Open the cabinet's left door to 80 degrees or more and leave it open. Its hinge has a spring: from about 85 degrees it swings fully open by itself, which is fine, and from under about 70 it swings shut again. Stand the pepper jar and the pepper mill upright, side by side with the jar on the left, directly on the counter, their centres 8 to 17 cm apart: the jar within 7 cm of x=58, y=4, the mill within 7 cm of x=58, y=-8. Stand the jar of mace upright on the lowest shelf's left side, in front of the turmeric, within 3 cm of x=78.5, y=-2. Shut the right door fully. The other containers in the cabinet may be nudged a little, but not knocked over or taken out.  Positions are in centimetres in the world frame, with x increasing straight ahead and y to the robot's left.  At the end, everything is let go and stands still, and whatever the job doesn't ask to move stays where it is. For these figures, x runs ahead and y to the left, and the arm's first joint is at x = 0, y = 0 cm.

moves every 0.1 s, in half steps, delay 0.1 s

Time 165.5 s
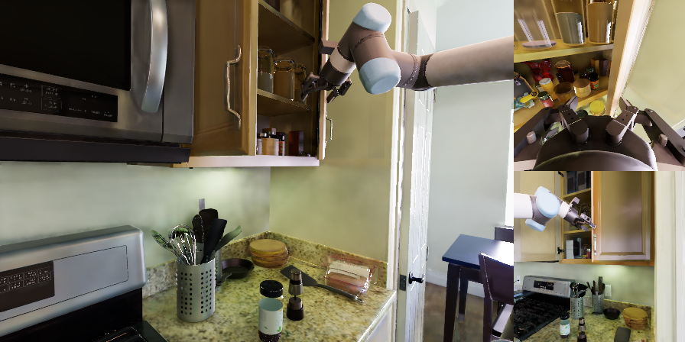C502 R541452458476542587596499526085

R447502511500496500500
R448502513500496500500
R448502513499496503500
R448502515499496503500
R448502515
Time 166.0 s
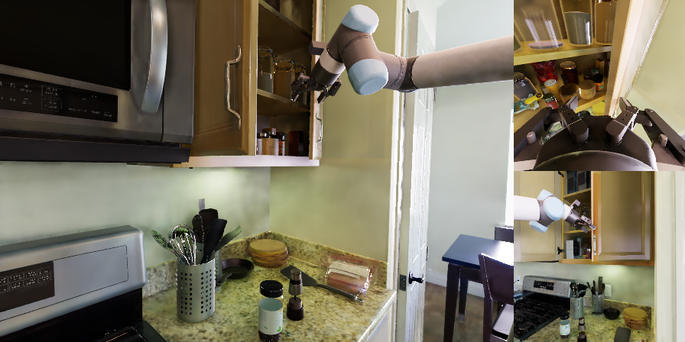C502 R534452459475542587596499528085

R449502517500496500500
R449502517
R449502517500496500500
R449502517
R449502519500496500500
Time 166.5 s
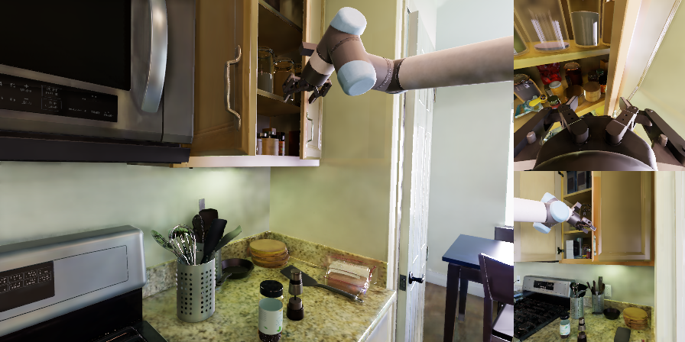C502 R527452462473542586595500530085

R450502521
R448502522500494500500
R451502523
R451502523
R451502523
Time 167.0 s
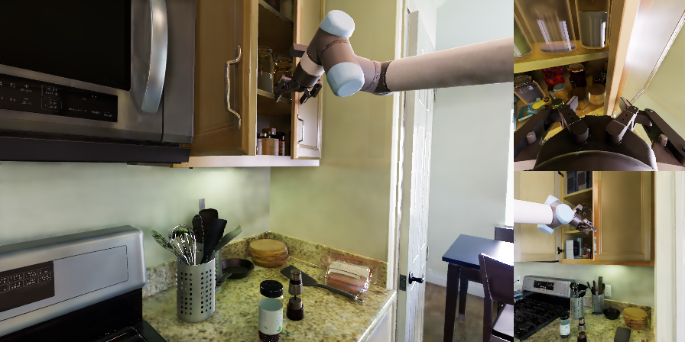C502 R520452465471542586595500532085

R451504525500496500500
R451504525
R462504519
R464504518500496500500
R466504518
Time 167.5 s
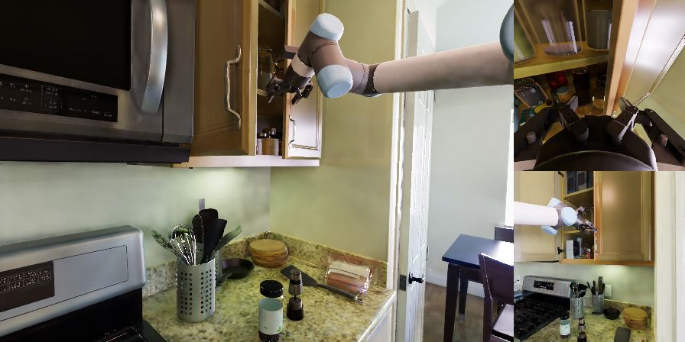C502 R514452468470542585594499534085

R467504520
R468504519
R468504519498496501500
R472506516
R475506515
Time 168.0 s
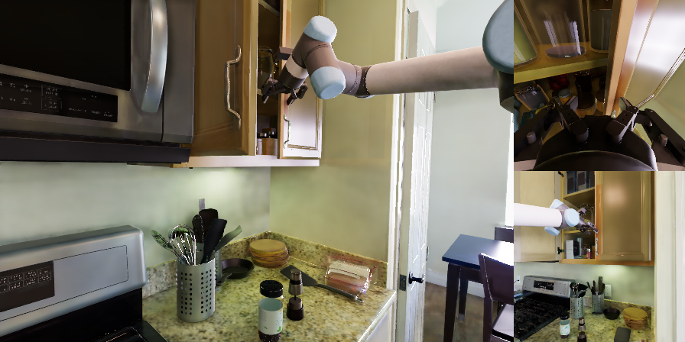C502 R510452471468542585594500535085

R477506512
R479506511
R479506511
R480506511
R480506511
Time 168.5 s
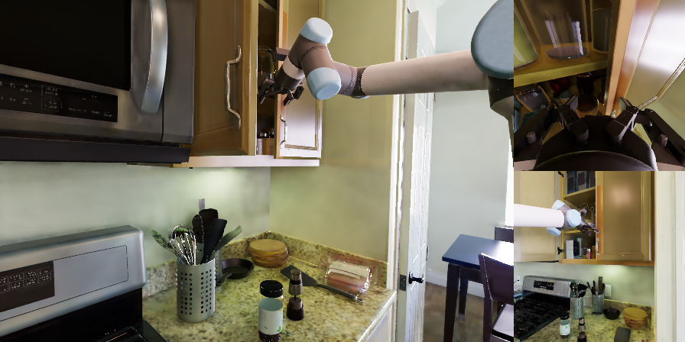C502 R508452472468542585593500536085

R482506510
R484506510500498500500
R484506510
R485506507
R485504507
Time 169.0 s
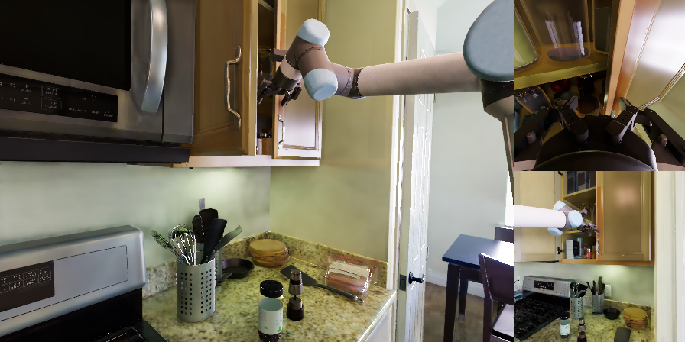C502 R506452474467542584593500536085

R487504506
R487504506
R487504506
R487504506
R487506506
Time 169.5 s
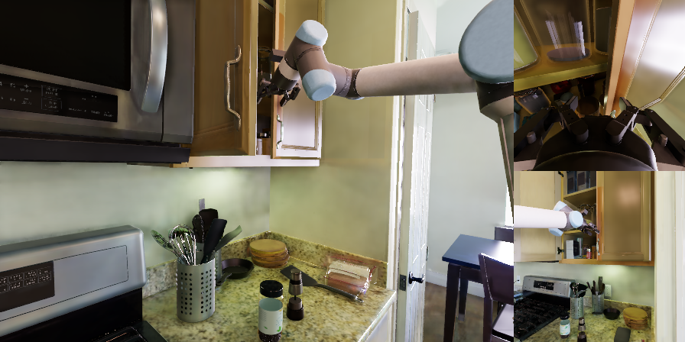C502 R505452474467542584593500536085

R487506506
R487506506
R487506506
R489506504
R491506503
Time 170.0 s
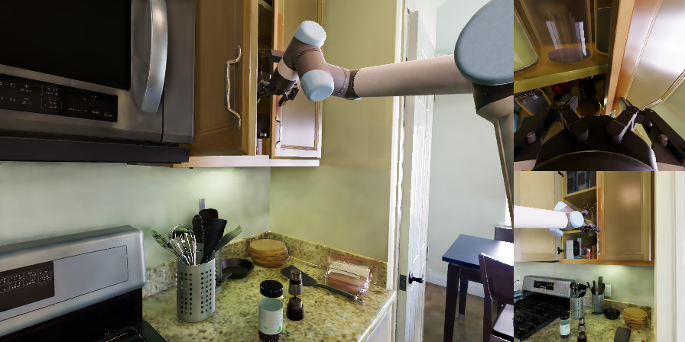C502 R504452475467542584593500536085

R492506503
R492506503
R492506503
R494506502
R496504499
R496502499
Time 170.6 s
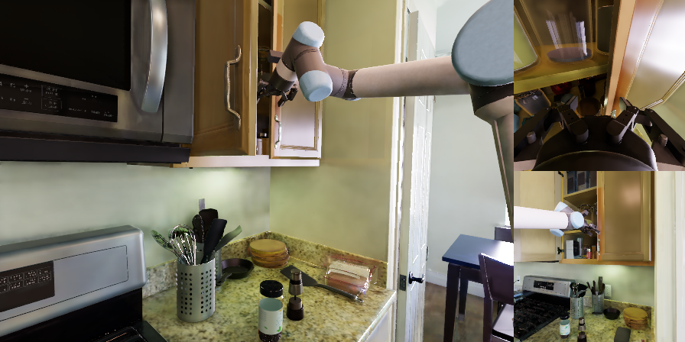C502 R503452476467542584593500536085

R496502499
R497502499
R497502499
R497502499
R497502499
R497502499
R497502499
R497502499
R501496491
R508490485
R513484477
R518478471
R523474467
R525470466
R526470466
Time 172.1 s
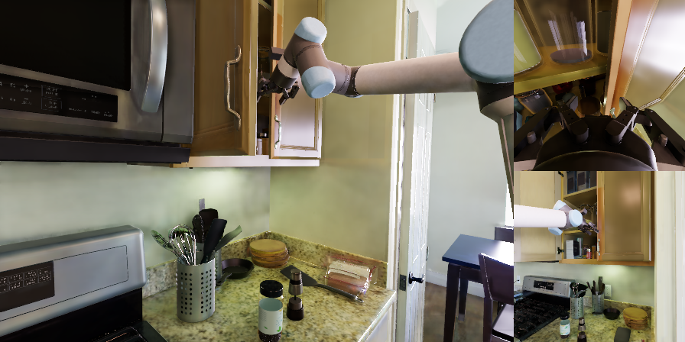C502 R505450472467543584593500537085

R528470465
R529470467
R531470466
R525476475
R519482481
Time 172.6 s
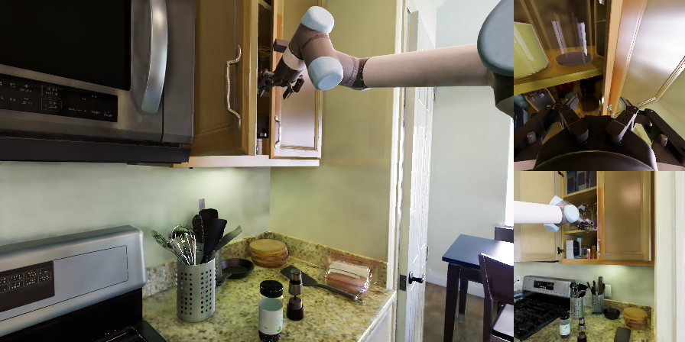C502 R508446468467543584593500537085

R515488489
R510492492
R509494495
R509496497
R508496497
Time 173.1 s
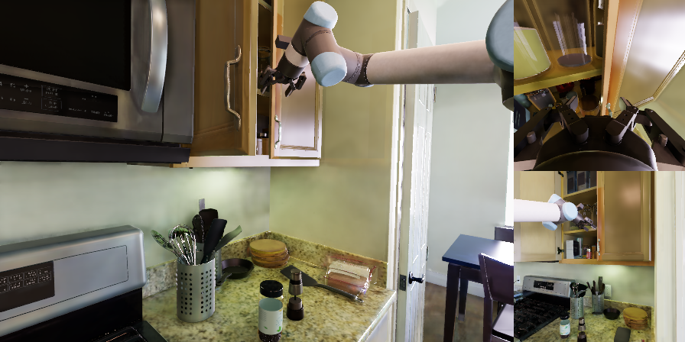C502 R509445467467543584593500537085

R506498498
R504498499
hold
hold
hold
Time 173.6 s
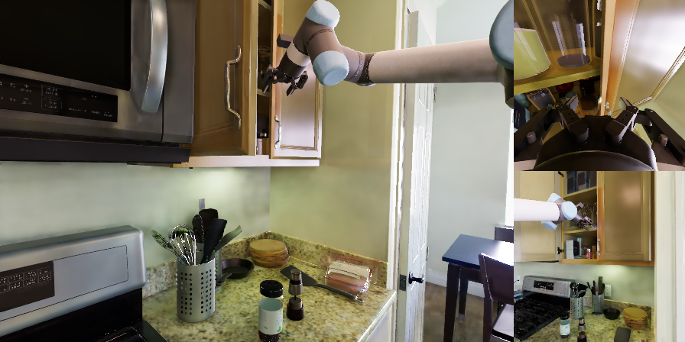C502 R510444466467542584593500537085

hold
hold
hold
hold
hold
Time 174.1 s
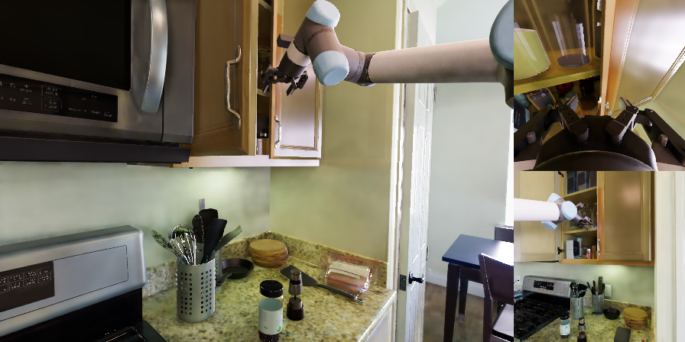C502 R510444466467542584593500537085

hold
hold
hold
hold
hold
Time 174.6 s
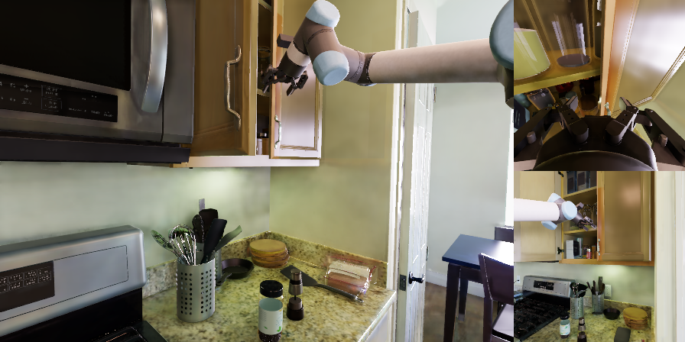C502 R510444466467542584593500537085

done
